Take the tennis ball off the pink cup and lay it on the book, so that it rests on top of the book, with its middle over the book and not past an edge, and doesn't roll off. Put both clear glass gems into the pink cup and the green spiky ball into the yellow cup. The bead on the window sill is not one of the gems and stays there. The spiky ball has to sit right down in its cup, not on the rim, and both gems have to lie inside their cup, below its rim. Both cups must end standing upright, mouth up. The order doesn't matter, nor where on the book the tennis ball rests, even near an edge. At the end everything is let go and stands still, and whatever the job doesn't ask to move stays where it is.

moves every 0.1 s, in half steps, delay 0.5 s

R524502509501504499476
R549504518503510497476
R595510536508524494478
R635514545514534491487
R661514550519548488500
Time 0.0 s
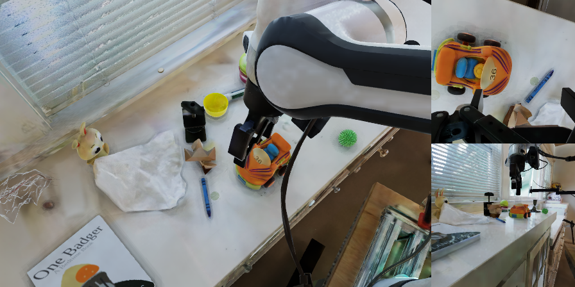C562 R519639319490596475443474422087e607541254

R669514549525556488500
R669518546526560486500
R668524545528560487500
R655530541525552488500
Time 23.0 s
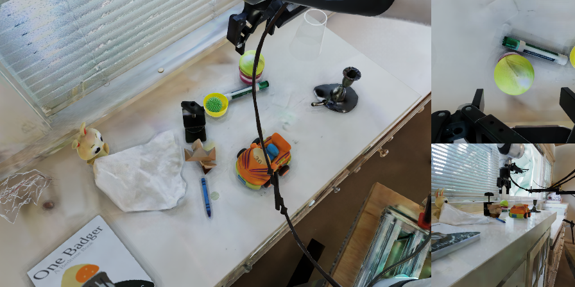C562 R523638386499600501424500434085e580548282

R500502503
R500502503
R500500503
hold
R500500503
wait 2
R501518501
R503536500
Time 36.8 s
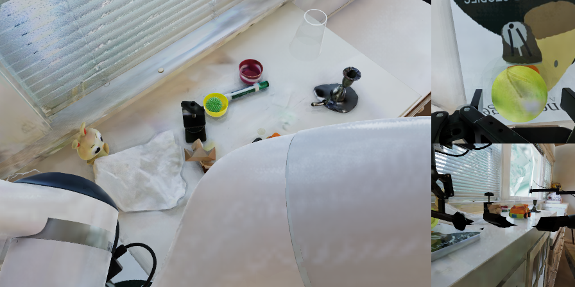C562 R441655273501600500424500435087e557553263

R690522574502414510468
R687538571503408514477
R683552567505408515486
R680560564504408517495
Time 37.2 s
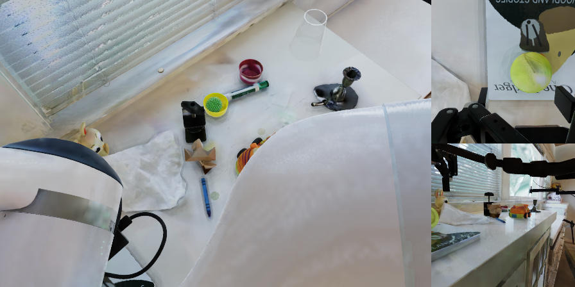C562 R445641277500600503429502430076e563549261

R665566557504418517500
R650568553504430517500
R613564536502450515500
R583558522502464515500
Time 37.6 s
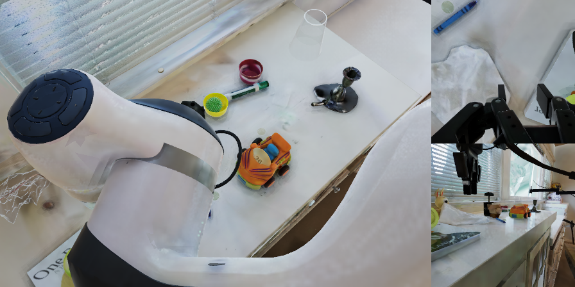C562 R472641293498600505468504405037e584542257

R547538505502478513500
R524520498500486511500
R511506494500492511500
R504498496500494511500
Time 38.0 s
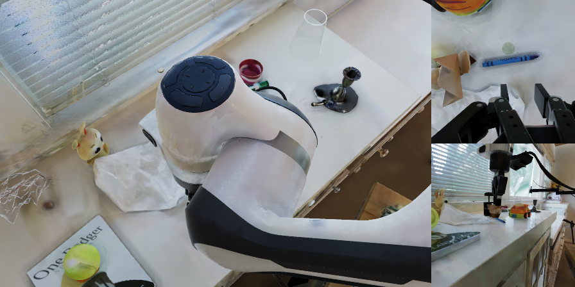C562 R492649304494600504503505400034e597541254

R504496496500496511500
R504498496500496511500
R504498496500496511500
R505498494499496510500
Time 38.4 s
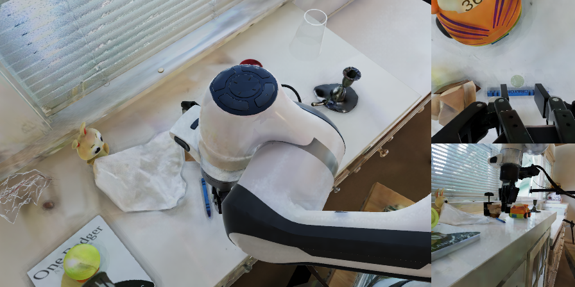C562 R502657307492600504516505401034e602541253

R507498495499496510500
R507498495499496510500
R507498495499496510500
R507498495499498510500
R507498495499498510500
R507498498500498508500
R506498497502496507500
R504500498502496507500
R504500498502498507500
R504500498500498506500
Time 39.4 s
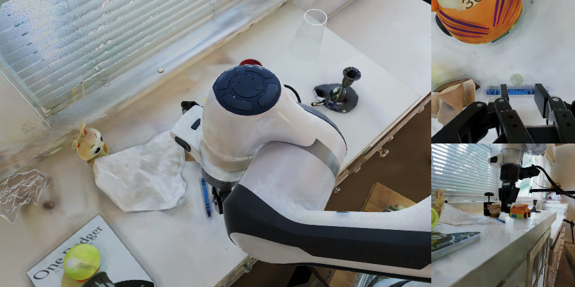C562 R502657307490599503517505402034e602541253

R504500498500498506500
R503500500500498506500
R503500500500498506500
R503500500500498506500
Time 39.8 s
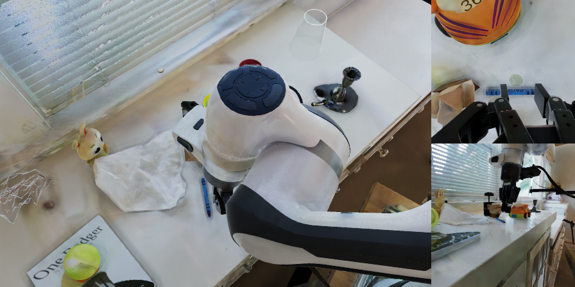C562 R502657307490599503517505402034e603541253

R503500500500498506500
R503500500500498506500
R504500498
R504498498
R503498497
R500498497
R498498496
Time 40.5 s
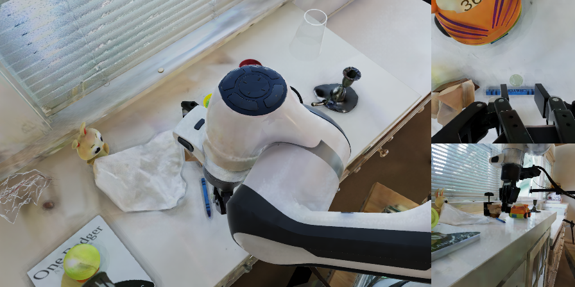C562 R502657307489599503517505402034e603541252

hold
hold
hold
hold
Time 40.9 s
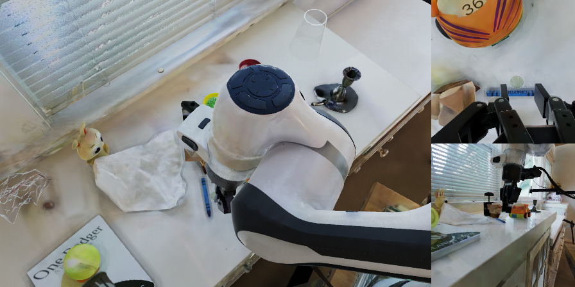C562 R503657307488599503518505402034e604541252

hold
R500514500
R500526500
R501534499
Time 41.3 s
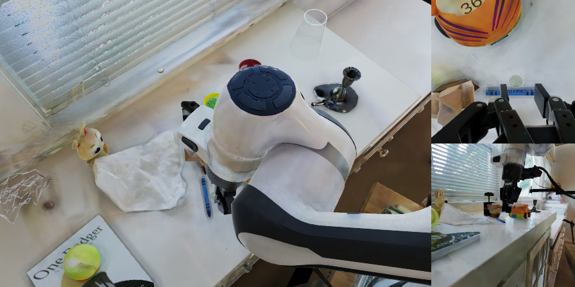C562 R503657307487599503518506402034e604541252

R500536500
R496534502
R493530505
R490530505
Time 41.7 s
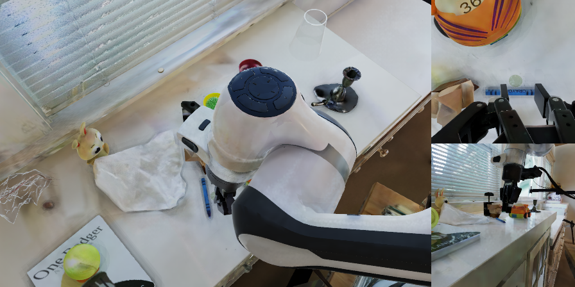C562 R503657307487599504518506402034e604541252

R490528505
R490530505
R492524503
R492518503
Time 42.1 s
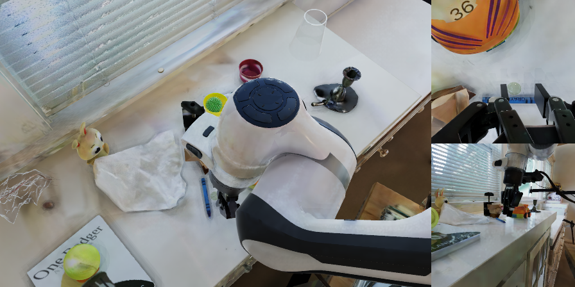C562 R504661306486599504518506402034e603541252

R493512502
R493510502
R493508502
R493508502
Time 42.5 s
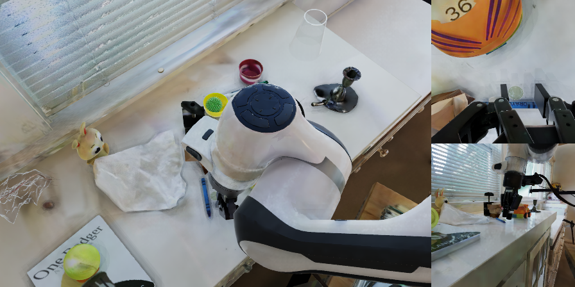C562 R503664306486599504518506402034e601541253

R493508502
R493508502
R493508502
R493508502
R493506502
R493502502
R493498502
R494498500
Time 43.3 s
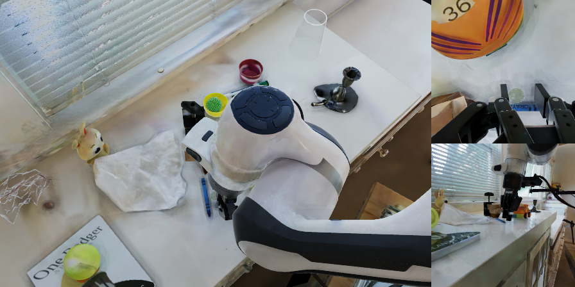C562 R503665306487599504518506402034e600541254

R494498500
hold
hold
hold
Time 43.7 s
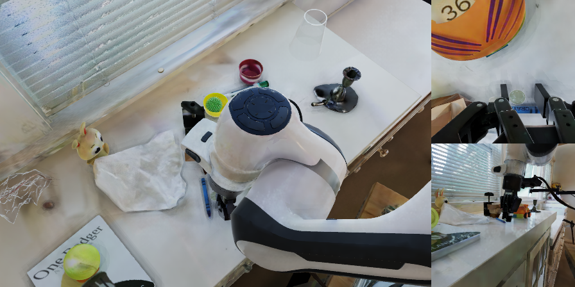C562 R503666307487599504518506402034e599541254

R501498496
R501498496
hold
hold
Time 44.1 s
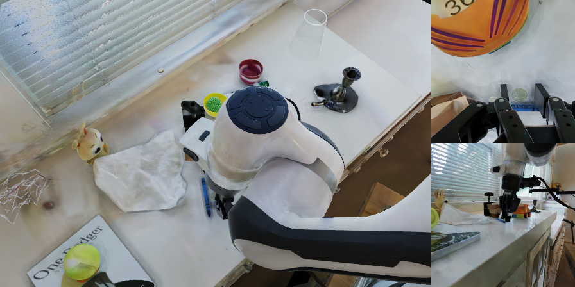C562 R502666307487599504518506402034e598541254

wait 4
R503498500500500500465
R503498500500500500465
R503498500500500500467
R504500498500500500477
R504500498500500500482
R504500498500500500482
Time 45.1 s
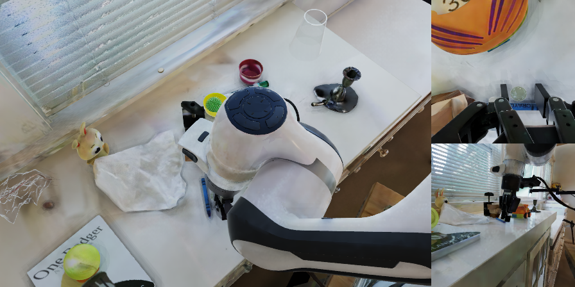C562 R502666307487599504518506402034e598541255

R504500498500500500482
R504500498
R504500498
R504500498
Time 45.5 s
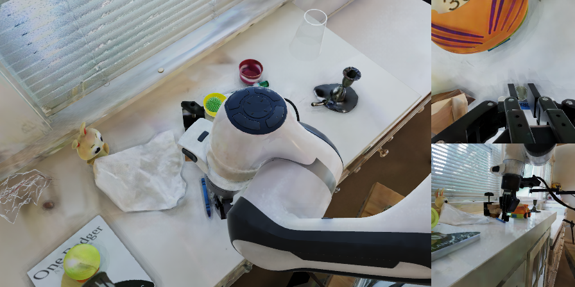C562 R502666307487599504518506402017e599541254

R504500498
R508474500
R511450500
R520406513500504500490
R527370530500506500490
R537360572500522497490
R546366610500536494490
R553402646500552492490
R551436669498562487490
R546472681497572486490
R539496688495576482490
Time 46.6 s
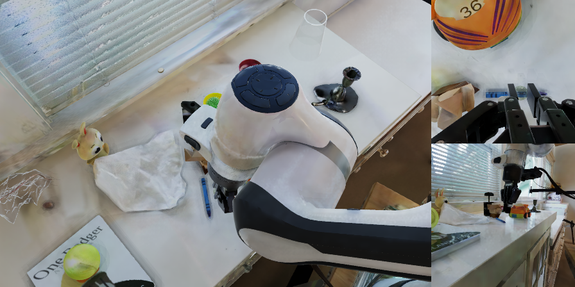C562 R503657307487599502517504402017e604541252

R535516692493578480490
R533528695493580480490
R528540697493578480490
R527546696493574480490
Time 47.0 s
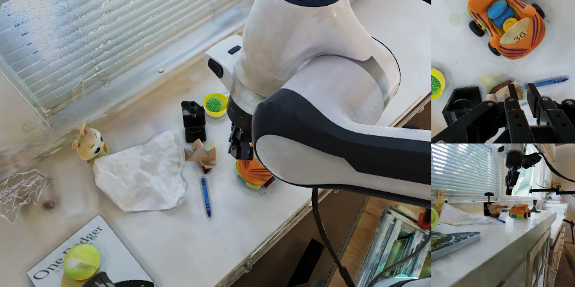C562 R511638326486599502493501400017e609541250

R522550680492564482490
R516552666492556485490
R507550634494542489490
R502548608494530492490
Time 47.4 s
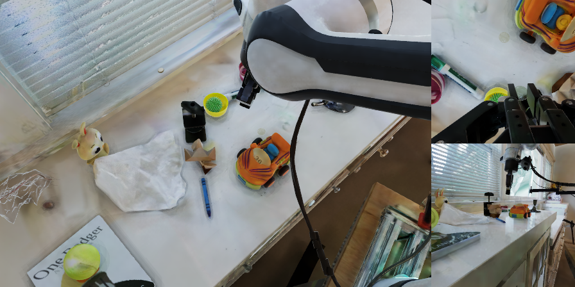C562 R517637348490599502461498408017e600541258

R499536569495520493490
R496522543497514494490
R495510523498510496490
R495504514497508497490
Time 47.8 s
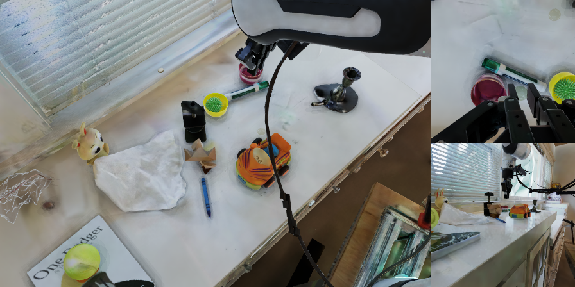C562 R524644375497600502432499427017e585545274

R499504510497508497490
R499506510497508497490
R500508508498508496490
R500510508498506496490
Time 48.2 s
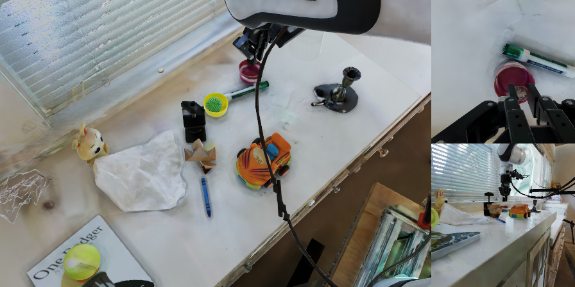C562 R524648384499600501426500432017e578549281

R500510508498506496490
R500510508498506496490
R500510508498506496490
R500510508498506496490
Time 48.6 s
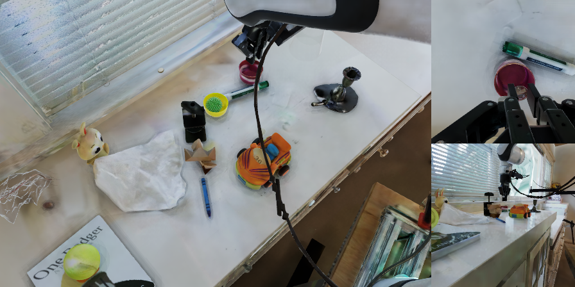C562 R523648385499600501426499433017e578549282

R500510508498506496490
R500508508498506496490
R500506508
R500504508
R502502507
R502500504
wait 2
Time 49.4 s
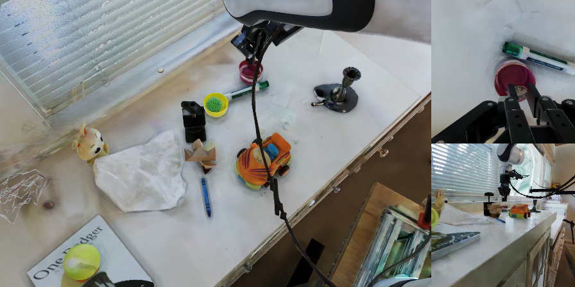C562 R523648385499600500425500434017e577549282

hold
hold
R503500503
R503500503
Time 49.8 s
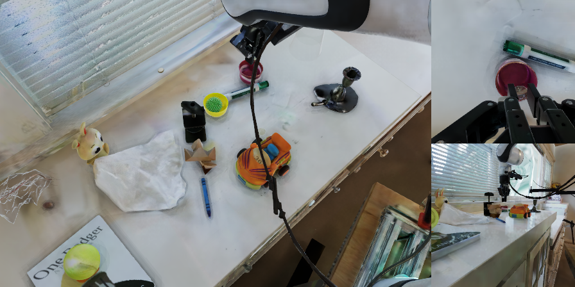C562 R523649386500600500424500435017e577550283

R504500501
hold
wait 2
R501516501
R500528500
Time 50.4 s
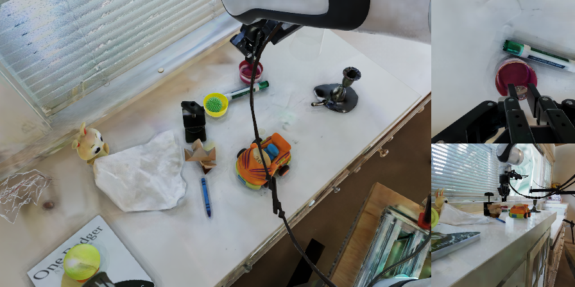C562 R523649386500600500424500435017e577550283

R500536500
R500534500
R500530503
R499526504
R499524504504500504490
R497526503504500504490
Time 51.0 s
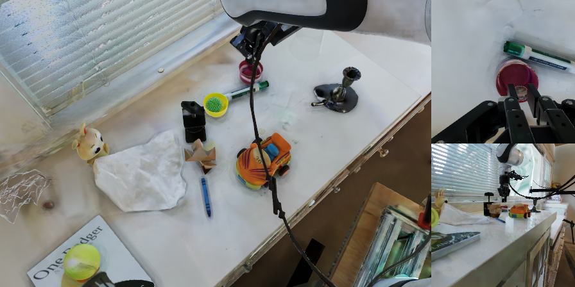C562 R523650386501600499424500435017e576550284

R496526502506500505490
R497526500506500505490
R497520500505500507490
R499514499503500506490
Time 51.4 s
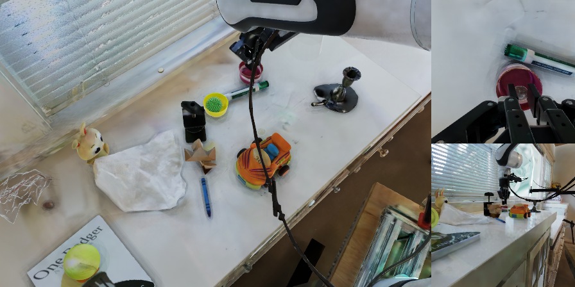C562 R524654386502600498424500435017e575551285

R496508499503500506490
R496506499505500507490
R496506499505500507490
R496506499505500507490
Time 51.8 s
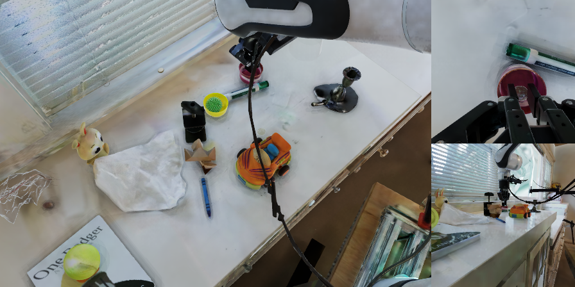C562 R524657386503600498424501435017e574552286

R497506497503500506490
R497506497503500506490
R496504496503500506490
R496502496503500506490
R496502496503500506490
R497502494
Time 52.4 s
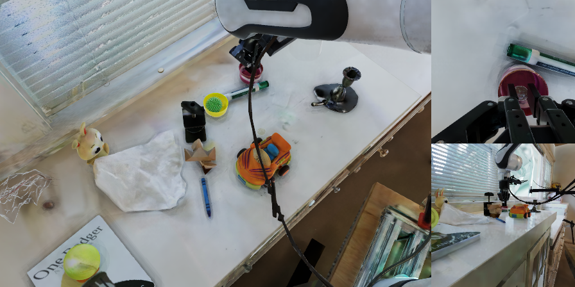C562 R524658386503600498424501435017e574552286

R497502494
R497502494
R497500494
R497500494
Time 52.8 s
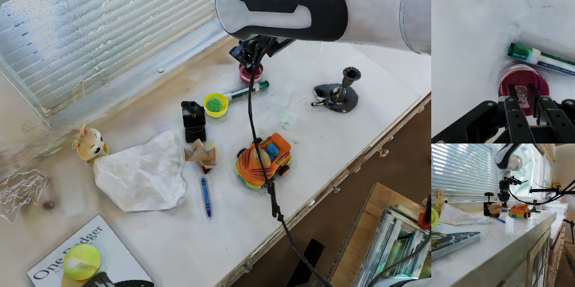C562 R524658387502600499424501435017e574552286

R497500494
R497498494
R497498494
R498498493
R498498493
R497496492
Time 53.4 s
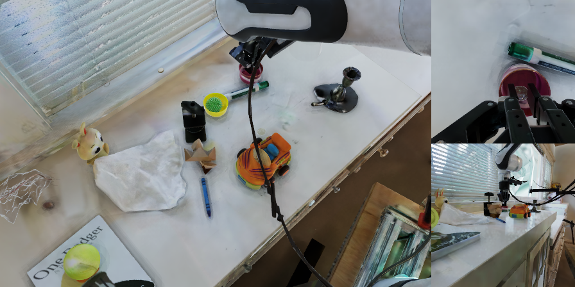C562 R524659387502600500424501435017e574552286

R497496492
R497494492
R497494492
R497494492499500504514
R497494492499500504506
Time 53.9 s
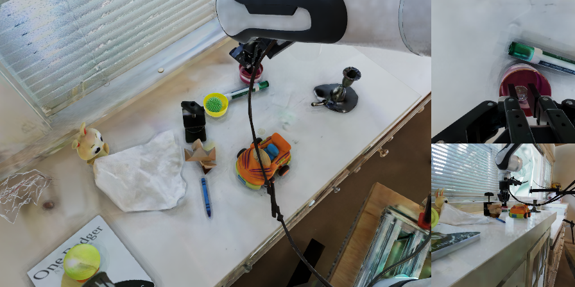C562 R524659387502600500424501435017e574552286

R497494492499498504506
R498494493
R498494493
R498494493
R498494493
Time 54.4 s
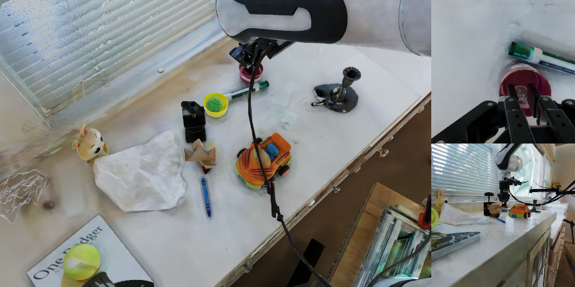C562 R524659387502600500424501435017e574552286

R498494493
R498496493
R500498494
R501478496
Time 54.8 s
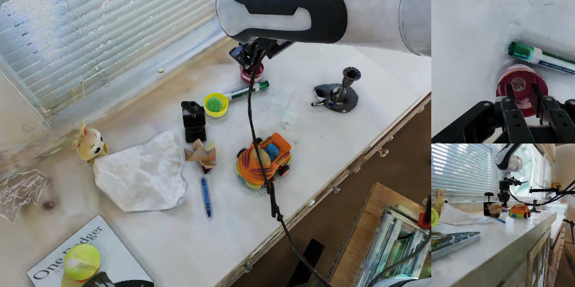C562 R524659387502600500424501435023e574552286

R501460496
R505454474500506500500
R508456450499512499500
R516472409497536497519
R520486375498554496519
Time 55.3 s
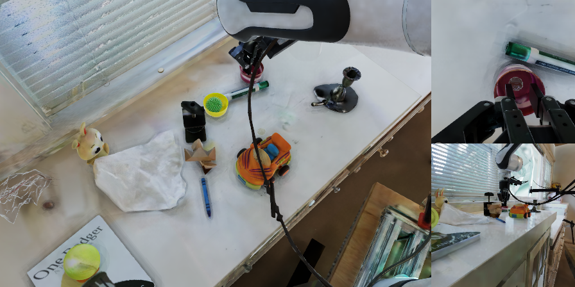C562 R523658386500600500424500435023e575551286

R526500356497570494516
R528506352500578494508
R529514359504578496500
R529518364504574496500
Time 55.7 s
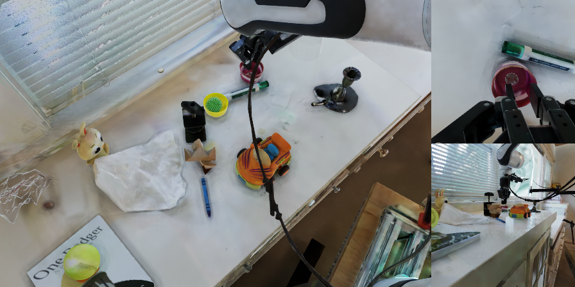C562 R523653384498600501421499438024e577549282

R526524388506556497500
R523526413506540497500
R519518450506524497500
R513508477506514497500
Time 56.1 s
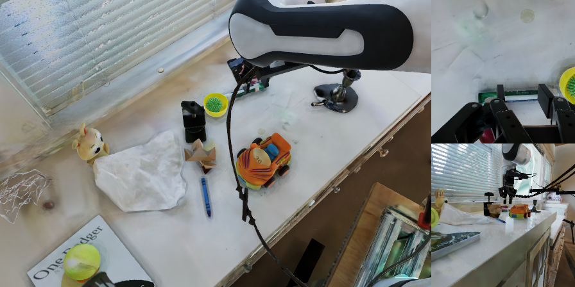C562 R524653365499600497405498468042e585544272

R508500497506508497500
R505498507507506495500
R503498508505504494500
R503498508505504494500
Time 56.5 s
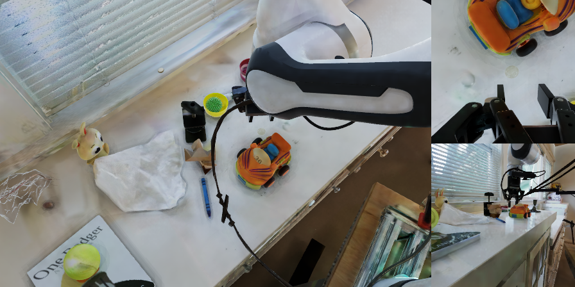C562 R527656348499600497400498494042e594541263

R503498508504504496500
R502498507504504496500
R502498507504502496500
R502498507504502496500
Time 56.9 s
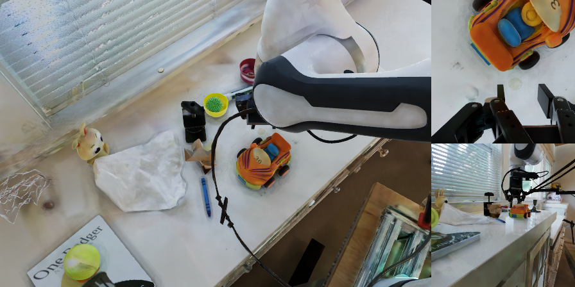C562 R528657346498600498400498497042e596541261

R502498507504502496500
R502498507504502496500
R502498507504502496500
R502498507504502496500
R500498506
R500498506
R500498506
R502498507
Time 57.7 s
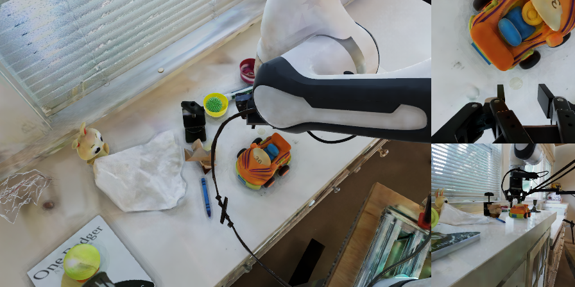C562 R528657346499600498400499498042e596541261

R500498506
R500498506
R499498504
R499498504
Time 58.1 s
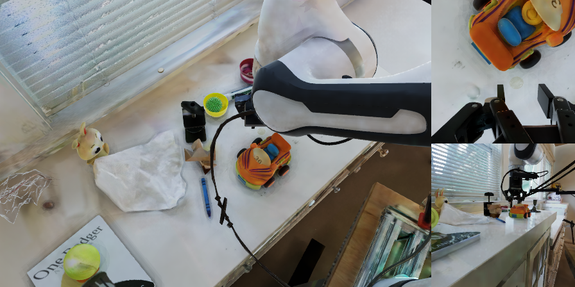C562 R528657346500600500400500498042e596541261

R499498504
R499498504
R500498503
R499512501
R500524500
R500534497
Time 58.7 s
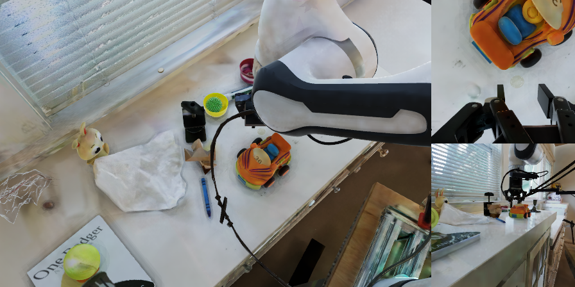C562 R528657346500600500400500498042e596541261

R501540496
R501540496
R501538496
R501534496
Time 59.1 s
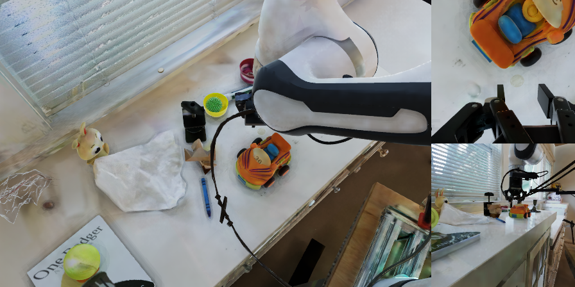C562 R528657346500600500400500499042e596541261

R501532496
R501532496
R500528497
R500522497
